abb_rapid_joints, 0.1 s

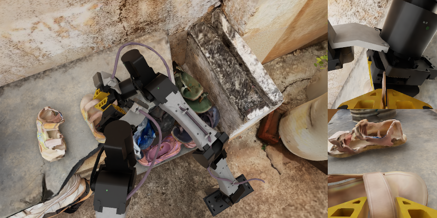R joints 15 130 144 -45 -63 -22, 481 57 36, 14 97 -22, 98 -16 -9, 22. L joints -35 93 109 -40 -22 47, 415 17 82, 91 -17 -37, -41 -48 -78, 3. Camera 147 -12 650, 32 -16 -93, -48 -87 -2
T_ROB_R: MoveAbsJ [15.4,129.5,144.3,-44.5,-63.2,-21.7], vmax, fine, tool0;
T_ROB_R: g_MoveTo 22.3;
T_ROB_L: MoveAbsJ [-34.8,93.0,108.8,-39.7,-21.8,47.2], vmax, fine, tool0;
T_ROB_L: g_MoveTo 2.6;

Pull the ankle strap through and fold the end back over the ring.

T_ROB_R: MoveAbsJ [15.3,129.4,143.9,-45.0,-61.8,-22.4], vmax, fine, tool0;
T_ROB_R: g_MoveTo 15.9;
T_ROB_L: MoveAbsJ [-32.5,94.4,113.6,-41.7,-19.0,28.5], vmax, fine, tool0;
T_ROB_L: g_MoveTo 0.0;
